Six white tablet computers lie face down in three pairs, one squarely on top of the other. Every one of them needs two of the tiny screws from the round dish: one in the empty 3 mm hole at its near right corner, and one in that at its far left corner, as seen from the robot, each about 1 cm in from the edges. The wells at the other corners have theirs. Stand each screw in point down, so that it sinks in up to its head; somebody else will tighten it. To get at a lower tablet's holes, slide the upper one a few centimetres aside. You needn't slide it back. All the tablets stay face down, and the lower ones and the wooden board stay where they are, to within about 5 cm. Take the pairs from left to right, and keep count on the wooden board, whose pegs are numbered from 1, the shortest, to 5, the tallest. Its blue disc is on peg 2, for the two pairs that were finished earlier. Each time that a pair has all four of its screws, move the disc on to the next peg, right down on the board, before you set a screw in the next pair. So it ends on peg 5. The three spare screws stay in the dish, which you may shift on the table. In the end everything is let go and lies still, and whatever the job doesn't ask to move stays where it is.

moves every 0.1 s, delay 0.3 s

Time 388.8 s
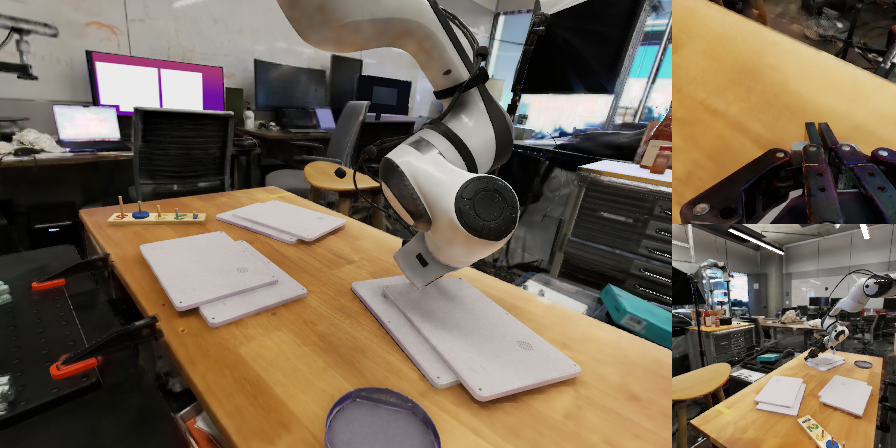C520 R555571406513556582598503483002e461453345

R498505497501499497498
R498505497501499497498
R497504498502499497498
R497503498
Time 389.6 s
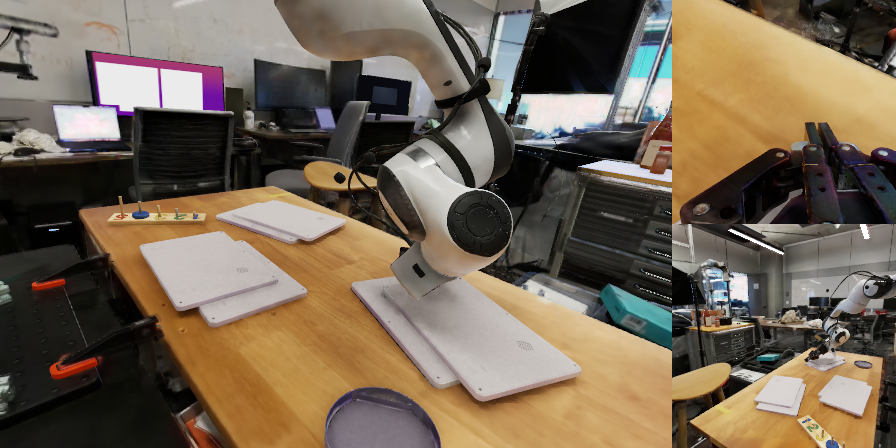C520 R555574405514554583599500483002e461455344

hold
R500502499
R500502499502500499498
R501502499
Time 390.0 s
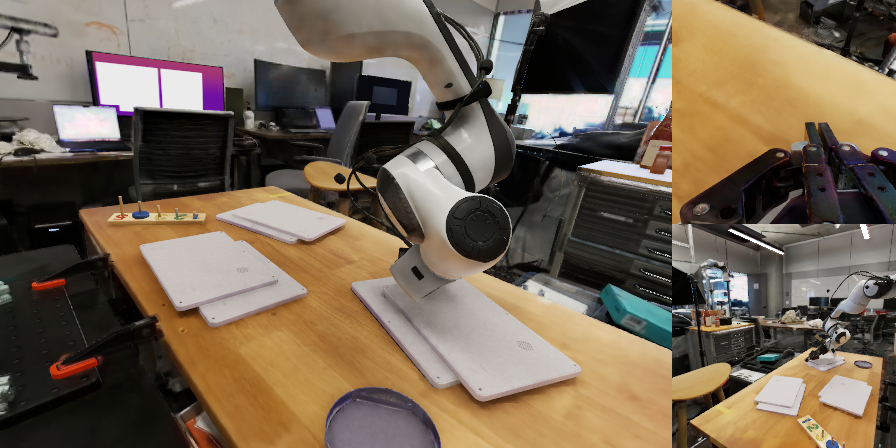C520 R554573405514552584599500484002e462455344

R501502500502500500498
R501502500502500500498
R501502500
R502502500502500500498
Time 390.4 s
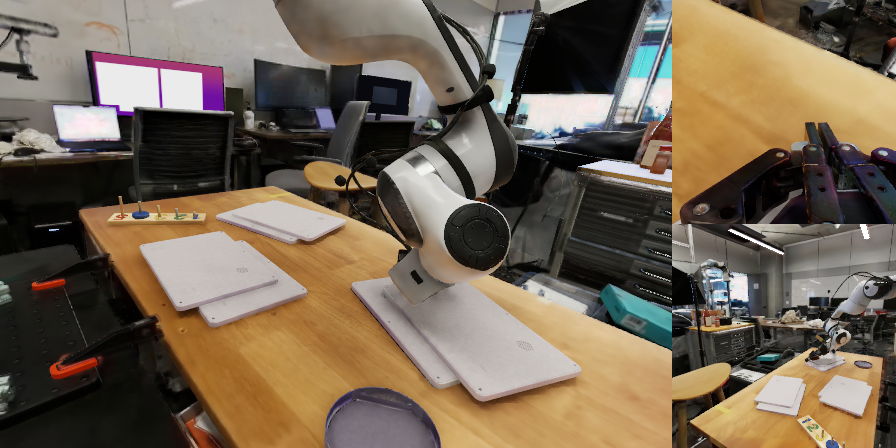C520 R554574405514551585599500484002e462455343

R502501500502500499498
R502501500
R502501500502500499498
R502501501503500500498
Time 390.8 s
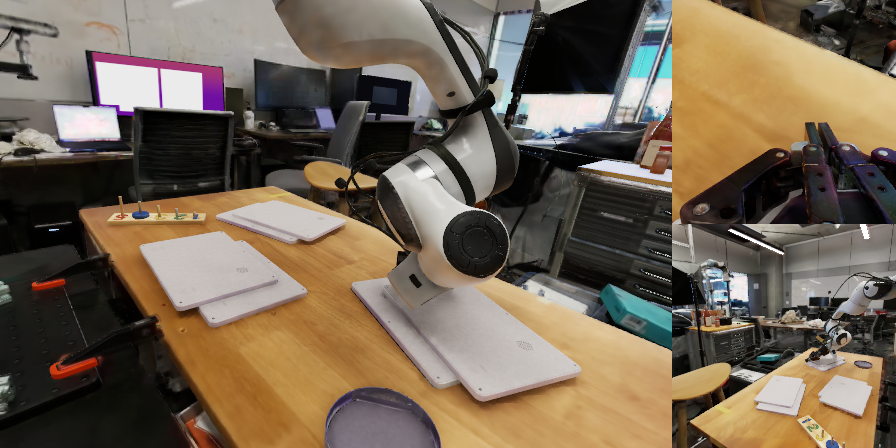C520 R554574405514549586599500484002e463456342

R502501501
R502502500
R501502500502500499498
hold
